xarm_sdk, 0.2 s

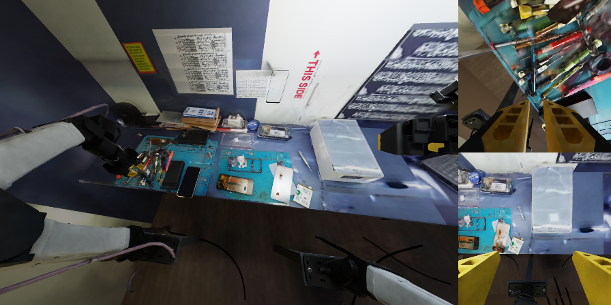R 275 -357 306, 45 -1 -89, -1 -100 0, 94. L 250 429 91, -1 0 -100, 87 -49 -1, 16. Camera 76 5 554, 52 10 -85, 10 -99 -5
right.set_servo_cartesian([274.5, -357.3, 305.7, 179.9, -26.9, -0.6])
right.set_gripper_position(850)
left.set_servo_cartesian([250.2, 428.7, 91.2, -179.2, 0.2, 60.7])
left.set_gripper_position(149)

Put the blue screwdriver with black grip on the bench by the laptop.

left.set_servo_cartesian([251.2, 431.9, 83.5, -179.2, -0.1, 61.4])
left.set_gripper_position(144)
